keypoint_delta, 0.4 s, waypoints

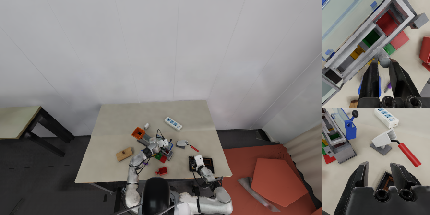R 194 962 327, -36 48 80, 91 1 41, 33. L -45 983 397, 14 99 7, 25 4 -97, 14. Camera 1093, -2 76 65, 100 3 0

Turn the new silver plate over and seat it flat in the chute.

R500500500504501501496501498 L496508500497499514504500487
